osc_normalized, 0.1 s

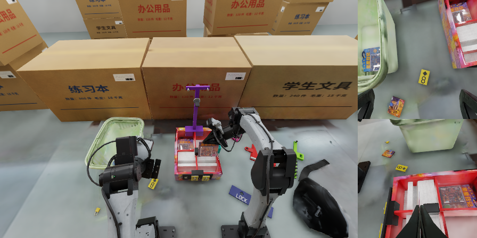R 337 -52 222, -6 86 -51, 99 -1 -15, 2. L 213 217 265, 57 -1 -82, -19 -98 -12, 97. Camera -71 69 822, 68 1 -73, -1 -100 -2

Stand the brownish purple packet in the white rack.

[0.003, 0.002, 0.005, 0.001, -0.008, 0.000, 1.00, 0.021, 0.066, 0.007, -0.028, 0.018, 0.109, -1.00]
